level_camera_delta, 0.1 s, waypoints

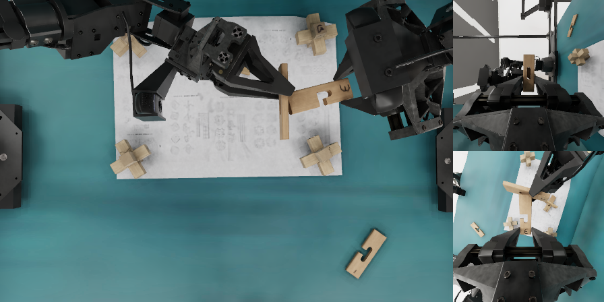R 152 477 92, -46 88 -14, -27 1 96, 27. L 65 464 88, 87 0 -50, 0 100 0, 27. Camera 698, 0 100 2, 100 0 0

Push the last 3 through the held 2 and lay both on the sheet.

R499482503507499477473 L500500500500500500473
